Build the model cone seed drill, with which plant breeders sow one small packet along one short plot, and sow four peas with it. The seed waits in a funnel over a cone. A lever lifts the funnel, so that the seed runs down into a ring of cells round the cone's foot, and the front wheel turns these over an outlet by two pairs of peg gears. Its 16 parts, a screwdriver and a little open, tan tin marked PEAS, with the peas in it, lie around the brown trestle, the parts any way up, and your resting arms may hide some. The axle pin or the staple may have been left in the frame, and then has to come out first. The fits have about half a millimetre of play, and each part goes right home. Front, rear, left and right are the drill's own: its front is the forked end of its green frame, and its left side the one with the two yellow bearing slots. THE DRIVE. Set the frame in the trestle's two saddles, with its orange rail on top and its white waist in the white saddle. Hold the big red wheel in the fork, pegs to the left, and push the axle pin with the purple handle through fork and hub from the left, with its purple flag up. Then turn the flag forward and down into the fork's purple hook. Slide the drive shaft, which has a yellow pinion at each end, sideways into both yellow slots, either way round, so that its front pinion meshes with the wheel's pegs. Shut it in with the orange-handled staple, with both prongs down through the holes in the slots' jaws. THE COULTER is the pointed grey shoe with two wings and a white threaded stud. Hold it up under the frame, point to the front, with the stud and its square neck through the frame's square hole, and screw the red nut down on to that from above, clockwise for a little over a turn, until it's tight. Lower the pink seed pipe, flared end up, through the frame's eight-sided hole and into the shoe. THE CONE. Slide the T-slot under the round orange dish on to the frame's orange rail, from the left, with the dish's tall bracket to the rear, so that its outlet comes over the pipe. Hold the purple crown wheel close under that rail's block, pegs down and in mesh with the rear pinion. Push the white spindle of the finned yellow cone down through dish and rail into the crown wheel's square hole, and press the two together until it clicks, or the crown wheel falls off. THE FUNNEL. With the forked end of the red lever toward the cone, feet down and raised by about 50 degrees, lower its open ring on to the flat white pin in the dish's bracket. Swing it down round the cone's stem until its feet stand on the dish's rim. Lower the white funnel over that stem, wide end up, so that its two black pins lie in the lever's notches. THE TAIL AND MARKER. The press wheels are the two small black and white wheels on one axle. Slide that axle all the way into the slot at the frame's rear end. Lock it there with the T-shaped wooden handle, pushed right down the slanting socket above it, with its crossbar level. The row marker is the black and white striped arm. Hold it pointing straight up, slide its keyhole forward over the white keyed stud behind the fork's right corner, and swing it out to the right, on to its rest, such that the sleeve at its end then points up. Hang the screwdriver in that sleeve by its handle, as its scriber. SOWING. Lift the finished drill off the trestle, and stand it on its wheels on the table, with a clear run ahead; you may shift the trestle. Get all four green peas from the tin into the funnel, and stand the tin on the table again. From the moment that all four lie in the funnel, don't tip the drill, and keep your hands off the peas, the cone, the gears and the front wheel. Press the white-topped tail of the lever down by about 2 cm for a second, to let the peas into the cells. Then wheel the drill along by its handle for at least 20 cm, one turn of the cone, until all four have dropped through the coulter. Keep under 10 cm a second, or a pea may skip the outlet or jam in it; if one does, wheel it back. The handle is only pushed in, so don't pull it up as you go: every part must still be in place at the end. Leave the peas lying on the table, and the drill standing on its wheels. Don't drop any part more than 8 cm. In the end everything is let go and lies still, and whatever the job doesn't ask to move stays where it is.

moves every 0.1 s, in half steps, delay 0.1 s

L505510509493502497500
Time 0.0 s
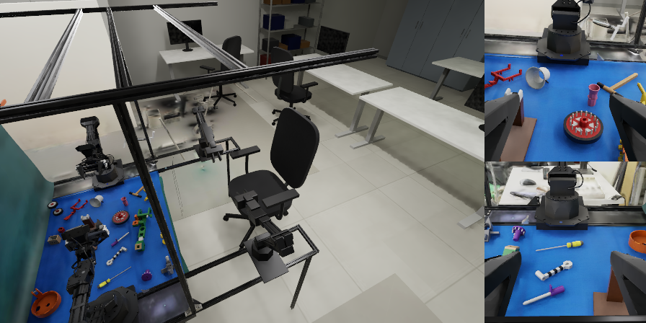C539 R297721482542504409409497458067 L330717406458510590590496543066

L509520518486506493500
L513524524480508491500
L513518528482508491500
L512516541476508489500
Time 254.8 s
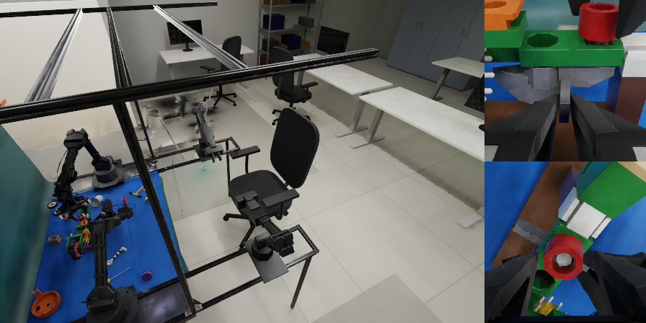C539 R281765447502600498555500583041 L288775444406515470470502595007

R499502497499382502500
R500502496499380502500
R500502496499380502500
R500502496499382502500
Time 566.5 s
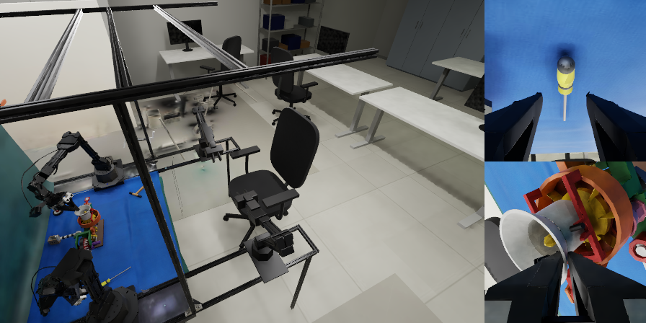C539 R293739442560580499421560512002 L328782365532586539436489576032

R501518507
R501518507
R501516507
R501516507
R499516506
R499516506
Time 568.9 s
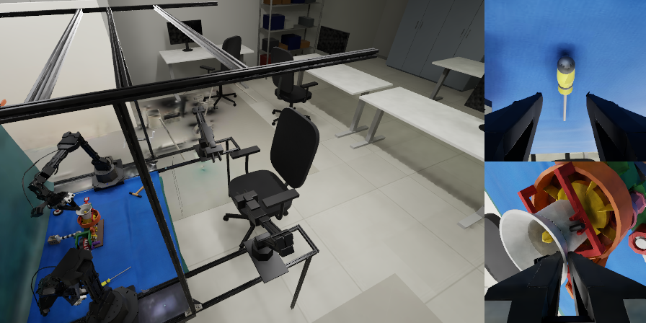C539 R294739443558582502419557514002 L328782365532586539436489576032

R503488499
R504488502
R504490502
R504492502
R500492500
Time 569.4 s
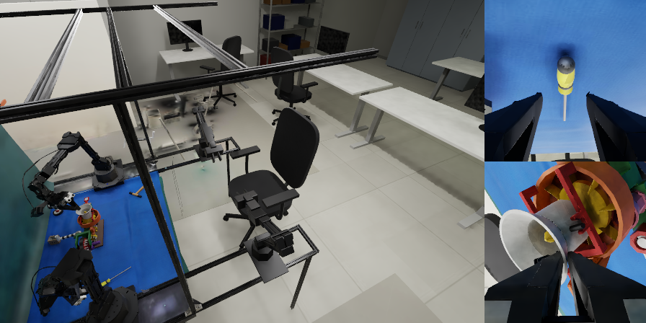C539 R294739443558582502419557514002 L328782365532586539436489576032

R500494500
R499496502
R499496502
R500494500
R500496500
hold
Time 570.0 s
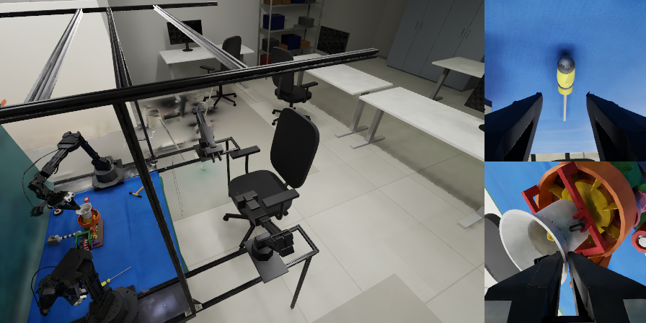C539 R294738443558582502419557513002 L328782365532586539436489576032

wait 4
R496502498501502498499
R493502497500504496499
R495504497
R494508499
R495510502
R495512502
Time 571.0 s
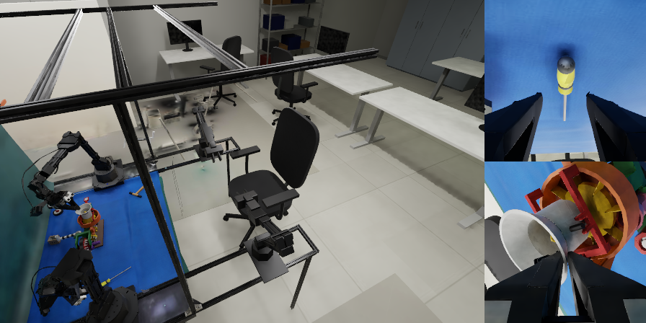C539 R295738443559581501420558514002 L328782365532586539436489576032

R494514504
R495512502
R495512502
R493512501
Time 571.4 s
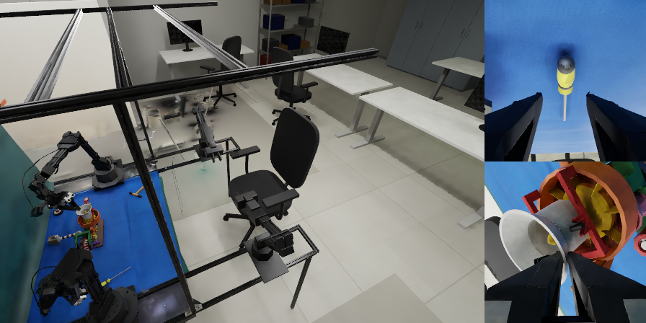C539 R295739443559581501420558514002 L328782365532586539436489576032

R494514504
R492516503
R493516501
R494514504
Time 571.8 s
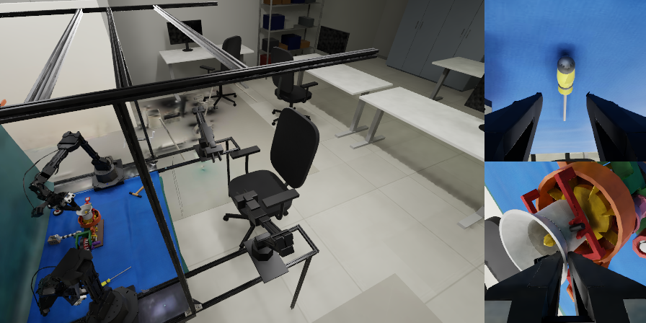C539 R295739443559581500420559514002 L328782365532586539436489576032

R492514503
R492512503
R493510501
R493508501
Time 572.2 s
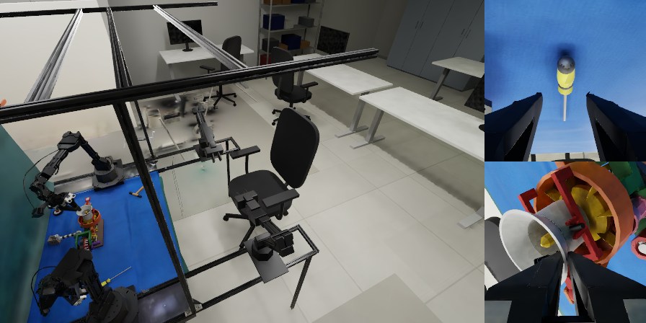C539 R295740443559581501420559514002 L328782365532586539436489576032

R493508501
R493508501
R497506501
hold
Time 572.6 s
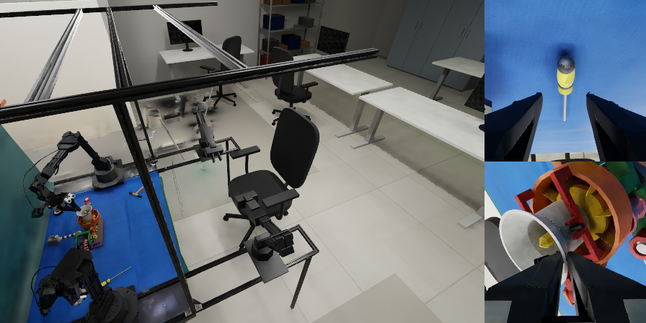C539 R294741443559581501420559515002 L328782365532586539436489576032

hold
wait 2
R500502500501500498519 L500504504498500499515
R500502500501500498519 L502508510497500501515
R489490504504498500513 L500518513498502504508
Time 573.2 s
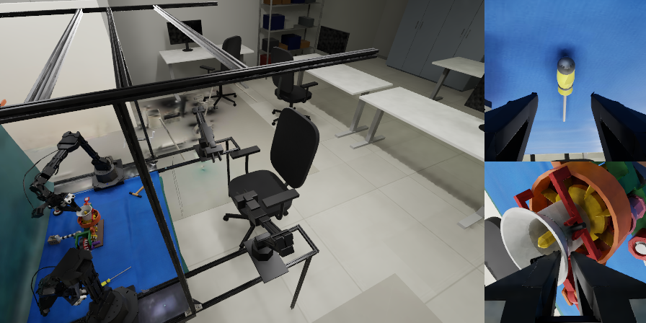C539 R294741443559580501420559514012 L328782365532586539436489576042

R478478509 L499526517497502505500
R473466501 L506530516
R475464493497502501500 L515530516
R481464489495502502500 L516528512
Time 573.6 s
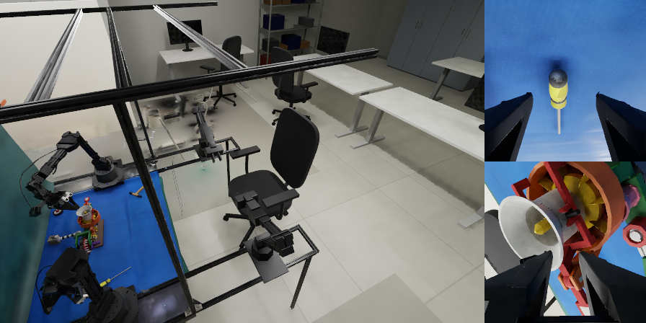C539 R291738444560580503420559515019 L328786368529588538436489576046

R491476491 L515522511501502498500
R496484494 L514518509
R497490496 L514516509
R498492495 L514516509502502496500
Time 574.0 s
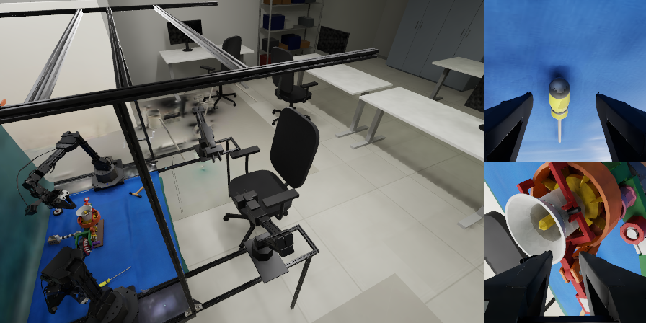C539 R289735444559581502420559514019 L330790370530587538436489576046

R497492496 L511512505
R497492496 L511510505
R499494497 L514510504501500498500
R501496498 L512508503
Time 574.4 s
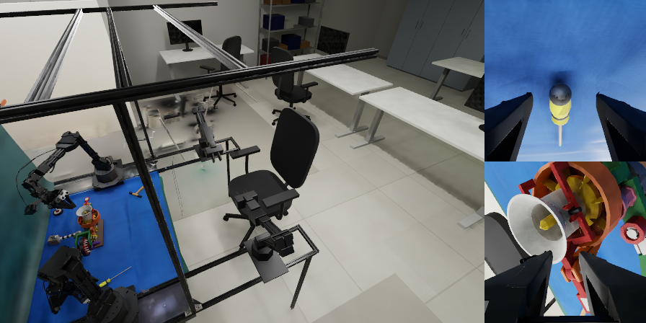C539 R289735443559581501420558514019 L331792370531587539435489576046

L510504502
L508502502
L506500501
L505500503
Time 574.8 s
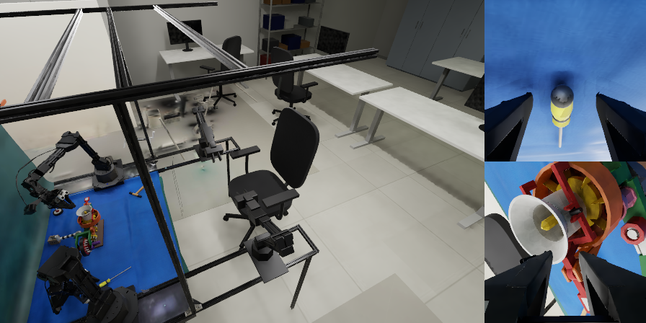C539 R289734443559581501420558514019 L332793371531587539435489575046

L505500503
L504500500
hold
hold
L500500500500502500460
